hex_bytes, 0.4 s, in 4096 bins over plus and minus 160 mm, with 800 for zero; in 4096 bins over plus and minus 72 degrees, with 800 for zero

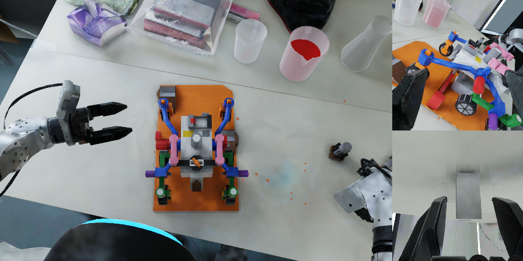R 414 655 160, 51 78 37, -56 -2 83, 42. L -144 527 239, 95 15 27, 31 -46 -83, 73. Camera 682, 0 93 37, 100 0 0

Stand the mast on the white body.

7FB7FA8107FF7FC7FCEBA8008008008008008001A6
